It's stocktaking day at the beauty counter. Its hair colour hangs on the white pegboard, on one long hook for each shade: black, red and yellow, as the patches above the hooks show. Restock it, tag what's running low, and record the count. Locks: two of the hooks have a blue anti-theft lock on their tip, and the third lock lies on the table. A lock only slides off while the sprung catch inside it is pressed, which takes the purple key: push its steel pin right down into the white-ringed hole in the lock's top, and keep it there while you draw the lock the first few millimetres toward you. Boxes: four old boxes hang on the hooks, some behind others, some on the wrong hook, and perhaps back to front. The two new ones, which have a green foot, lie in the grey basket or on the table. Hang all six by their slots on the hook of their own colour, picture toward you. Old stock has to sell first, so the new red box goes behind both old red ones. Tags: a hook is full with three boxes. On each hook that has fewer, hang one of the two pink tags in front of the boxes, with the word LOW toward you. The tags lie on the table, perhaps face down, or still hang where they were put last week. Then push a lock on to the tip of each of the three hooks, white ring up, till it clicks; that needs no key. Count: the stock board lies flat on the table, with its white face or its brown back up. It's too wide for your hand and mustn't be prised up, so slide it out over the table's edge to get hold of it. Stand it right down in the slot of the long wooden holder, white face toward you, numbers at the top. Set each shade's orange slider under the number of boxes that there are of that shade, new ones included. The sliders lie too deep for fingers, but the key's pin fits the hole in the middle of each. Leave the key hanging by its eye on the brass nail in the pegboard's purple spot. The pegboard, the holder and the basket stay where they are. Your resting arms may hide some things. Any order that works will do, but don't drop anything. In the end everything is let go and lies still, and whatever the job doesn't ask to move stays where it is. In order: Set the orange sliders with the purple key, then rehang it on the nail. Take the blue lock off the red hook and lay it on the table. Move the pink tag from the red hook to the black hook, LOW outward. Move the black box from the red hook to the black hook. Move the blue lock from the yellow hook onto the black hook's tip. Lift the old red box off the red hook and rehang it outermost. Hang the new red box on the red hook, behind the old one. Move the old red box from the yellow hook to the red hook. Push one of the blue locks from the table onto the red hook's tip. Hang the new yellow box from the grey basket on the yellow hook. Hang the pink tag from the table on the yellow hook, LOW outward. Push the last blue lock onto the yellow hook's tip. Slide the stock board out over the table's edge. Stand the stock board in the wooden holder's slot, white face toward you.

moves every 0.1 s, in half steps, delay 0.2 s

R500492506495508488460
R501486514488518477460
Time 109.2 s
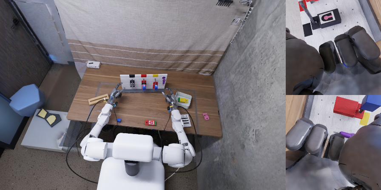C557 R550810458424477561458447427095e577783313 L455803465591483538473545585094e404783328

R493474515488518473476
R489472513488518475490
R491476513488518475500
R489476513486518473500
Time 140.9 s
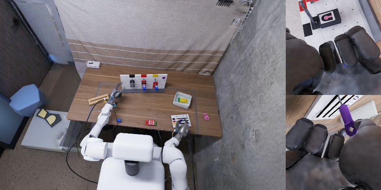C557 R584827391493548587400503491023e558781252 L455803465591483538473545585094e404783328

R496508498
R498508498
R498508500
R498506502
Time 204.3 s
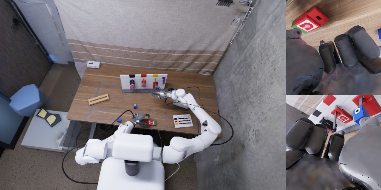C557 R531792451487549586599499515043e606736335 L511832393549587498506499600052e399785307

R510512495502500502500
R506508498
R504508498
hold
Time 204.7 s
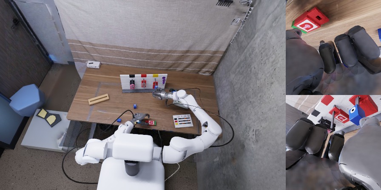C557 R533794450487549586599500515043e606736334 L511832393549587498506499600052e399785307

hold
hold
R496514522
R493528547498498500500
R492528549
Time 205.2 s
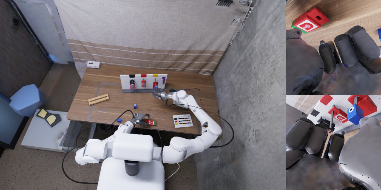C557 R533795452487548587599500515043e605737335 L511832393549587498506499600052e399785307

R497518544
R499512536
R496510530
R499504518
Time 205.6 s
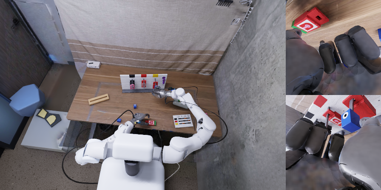C557 R532801460486550586599500516043e600740342 L511832393549587498506499600052e399785307

R500498506
R498494502502498500460
R498494502502498500460
R498494502500500500479
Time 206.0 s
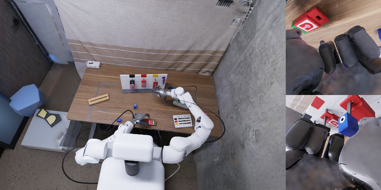C557 R532802462486549586599500516023e598740344 L511832393549587498506499600052e399785307

R498494502500500500479
R498496502500500500479
R500496496
R499498488
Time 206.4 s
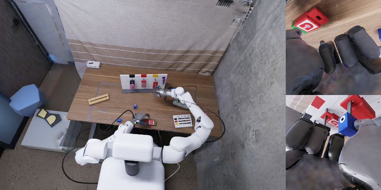C557 R532802462486550586599500516024e598740344 L511832393549587498506499600052e399785307

R500500476
R500500468
R497500462
R497506460
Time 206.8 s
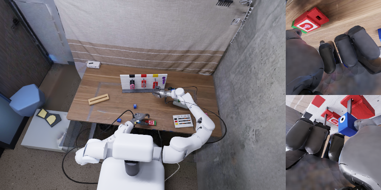C557 R532801458486549586599500516024e600740341 L511832393549587498506499600052e399785307

R468508470498502500490
R439506483
R417502484498502502490
R419504486
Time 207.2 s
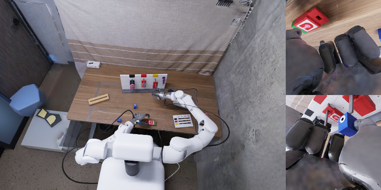C557 R525801454488549586599500513024e601741339 L511832393549587498506499600052e399785307

R421506484498502500490
R423506486498504500490
R421504486
R421506486498502500490
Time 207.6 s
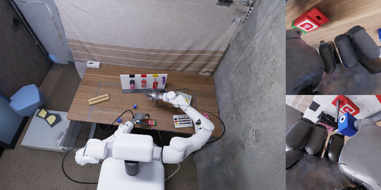C557 R510801452491549587599500510024e597743343 L511832393549587498506499600052e399785307

R423506486498504500490
R423504486
R421504486498502500490
R423504488498504500490
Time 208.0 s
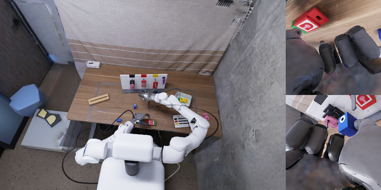C557 R497801451493549587600500508024e592746347 L511832393549587498506499600052e399785307

R427504485
R437506487498502500490
R449508490
R459508491498502498490
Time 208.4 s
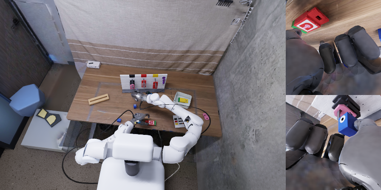C557 R483800450495549587600501505024e585749352 L511832393549587498506499600052e399785307

R469508492
R480506503
R493506513
R499504516
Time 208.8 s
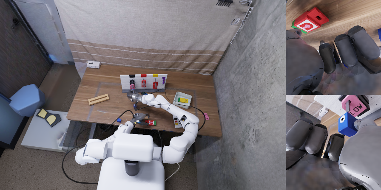C557 R476801449496550587600500504024e580750355 L511832393549587498506499600052e399785307

R497500516
R495500514
R497500516
R497500514500502500490
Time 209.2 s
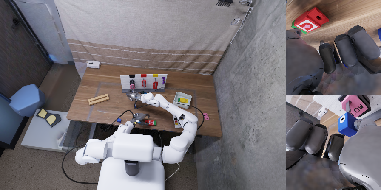C557 R475801452497550586600500504024e578750357 L511832393549587498506499600052e399785307

R499498508
hold
hold
hold
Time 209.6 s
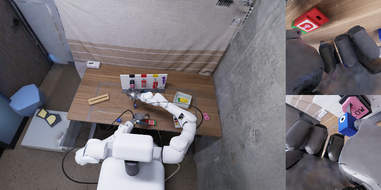C557 R475801454497550587600500503024e576750357 L511832393549587498506499600052e399785307

R500500502
R500502504
R500502506
R501502508
R499500512
R499500514
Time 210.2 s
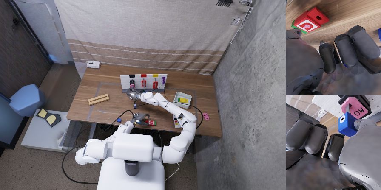C557 R475802455497550586600500503024e576750358 L511832393549587498506499600052e399785307

R499498516
R499498518
R500500520
R501500520
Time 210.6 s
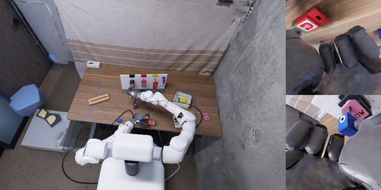C557 R475802458497550586600500503024e574749359 L511832393549587498506499600052e399785307

R501500514
R501500512
R499500514
R501500514
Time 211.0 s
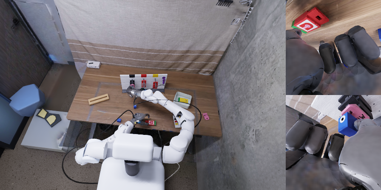C557 R475802461497550586600500503024e573748360 L511832393549587498506499600052e399785307

R501500508
R500500506
R502500502
R502500498
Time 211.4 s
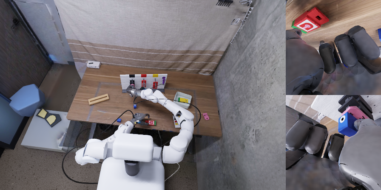C557 R475802462497551586600500503024e572748361 L511832393549587498506499600052e399785307

R502500494
R501500492
R500500494
R500500496
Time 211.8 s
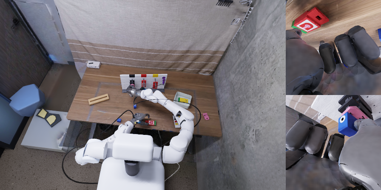C557 R475802461498550587600500503024e572748361 L511832393549587498506499600052e399785307

hold
hold
R500500498500500502520
R500500498500500502520
R500500498500500500515
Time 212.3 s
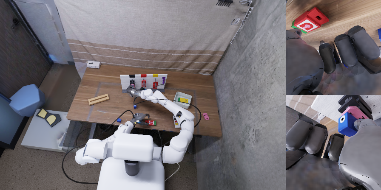C557 R475801461497550587600500503030e573748360 L511832393549587498506499600052e399785307

R500504500
R500504500
hold
hold
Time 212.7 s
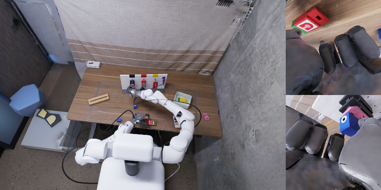C557 R475801461497550587600500503038e574749360 L511832393549587498506499600052e399785307

R501492482
R501482466
R499476456
R499474456
R530454474492498501517
R560436492484498501517
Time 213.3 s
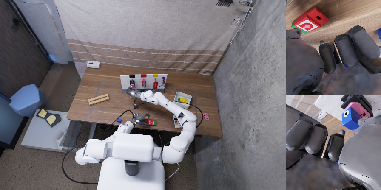C557 R475798453498550586600500503038e578747358 L511832393549587498506499600052e399785307

R576440530486502499508
R568464547488502499500
R562490546488502499500
R556504550488502499500
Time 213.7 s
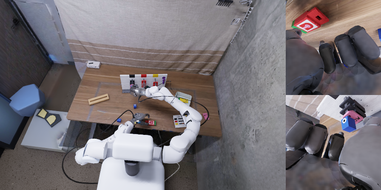C557 R487790454496561579600501504054e582741359 L511832393549587498506499600052e399785307

R548514555490502499500
R544518553492502499500
R529512534
R522510528496502498500
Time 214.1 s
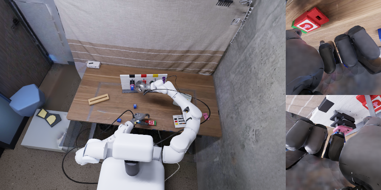C557 R497793464497567574600500504054e580735362 L511832393549587498506499600052e399785307

R514512527
R516512529498500500500
R516512523496500500500
R513508519
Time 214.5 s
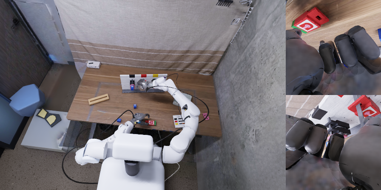C557 R500796469497569572600500504054e577734364 L511832393549587498506499600052e399785307

R509504517
R507504514
R507504514498500500500
R507504514
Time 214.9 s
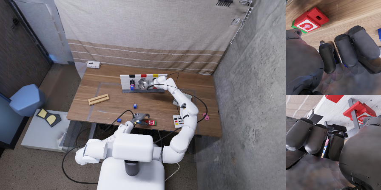C557 R502797472497570572600500504054e574733366 L511832393549587498506499600052e399785307

R507502514
R505500508
hold
R500496502
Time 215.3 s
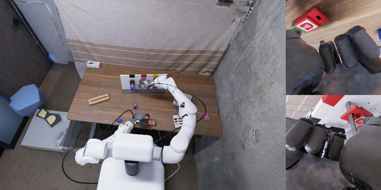C557 R503798473497571571600500503054e573732367 L511832393549587498506499600052e399785307

hold
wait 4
R500520520
R499538538
R501544538
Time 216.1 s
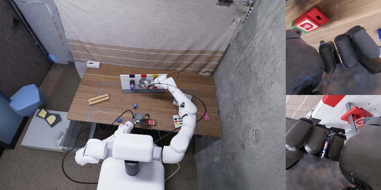C557 R502798475497570572600500504054e570732368 L511832393549587498506499600052e399785307

R507538534
R508528527
R508524521
R507514514
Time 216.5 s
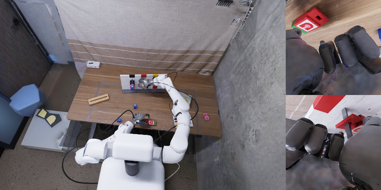C557 R501806482496570571600500505054e559731371 L511832393549587498506499600052e399785307

R504504506
R504500504500502500460
R500498502500500500460
R500498502500500500461
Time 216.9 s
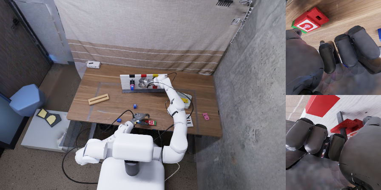C557 R502808483497570571600500504042e554730373 L511832393549587498506499600052e399785307

R498498500500500500461
R498498500500500500461
R500502494
R501504486
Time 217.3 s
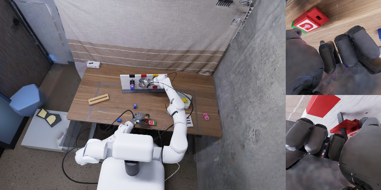C557 R502807483497570571600500504042e556731372 L511832393549587498506499600052e399785307

R500508474
R497508464
R495508458
R495508458
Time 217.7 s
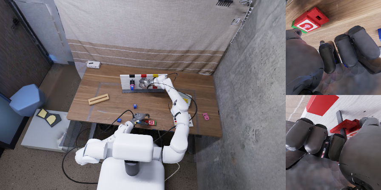C557 R503807479498570571600500503042e563733370 L511832393549587498506499600052e399785307

R495508458
R497506458
R497506460
R497506462
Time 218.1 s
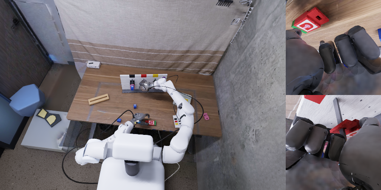C557 R503808473498570571600500503042e572736366 L511832393549587498506499600052e399785307

R497506464
R497506464
R497506462
R497504460
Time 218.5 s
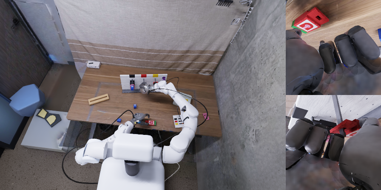C557 R503808467498570571600500503042e578738362 L511832393549587498506499600052e399785307

R499504456
R499502454
R527502458
R554502466
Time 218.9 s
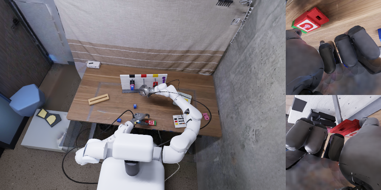C557 R504808459498570571600500503042e584740357 L511832393549587498506499600052e399785307

R558502476
R554500476
R556500472
R558502476
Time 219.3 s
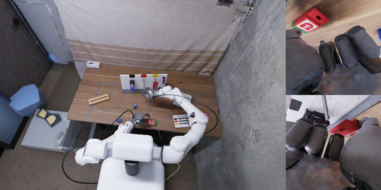C557 R514807453497570571600500504042e592739351 L511832393549587498506499600052e399785307

R556502476
R554500474
R554502478
R529502486
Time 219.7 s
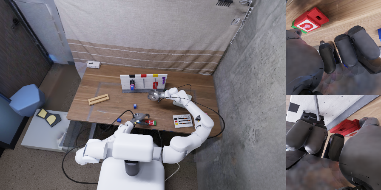C557 R527807448497570571600500504042e599738344 L511832393549587498506499600052e399785307

R521502488
R525502486
R531504488
R521502490
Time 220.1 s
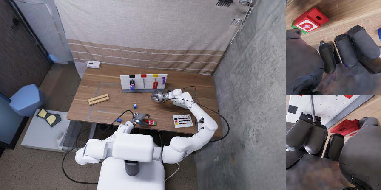C557 R534807446498570571600500504042e603736340 L511832393549587498506499600052e399785307

R515500491
R513502491
R514504493
R514502493
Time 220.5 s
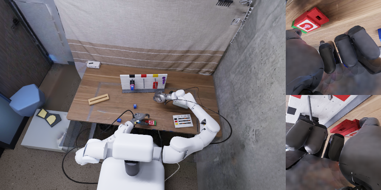C557 R537807444498570571600500504042e604735337 L511832393549587498506499600052e399785307

R516502493
R510502495
R504504496
R500502496
